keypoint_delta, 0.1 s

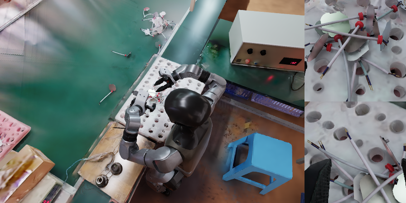R 22 816 579, -82 52 -23, -17 16 97, 43. L -25 799 485, 37 56 74, 90 -1 -44, 82. Camera 983, 0 86 52, 100 0 0

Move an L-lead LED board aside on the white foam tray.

R460504505522534514526529494 L500500500
